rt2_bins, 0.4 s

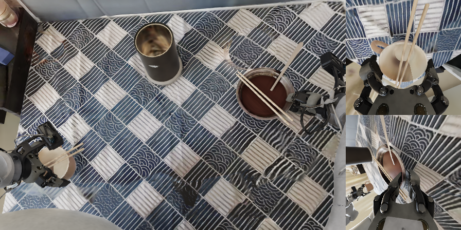R 437 -405 58, 45 49 -74, -21 -75 -62, 9. L 241 235 70, 19 -20 -96, -71 -71 0, 116. Camera 146 -206 867, 29 14 -95, 4 -99 -14

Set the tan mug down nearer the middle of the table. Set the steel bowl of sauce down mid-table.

0 128 128 137 128 128 128 255 128 128 136 128 128 128 76
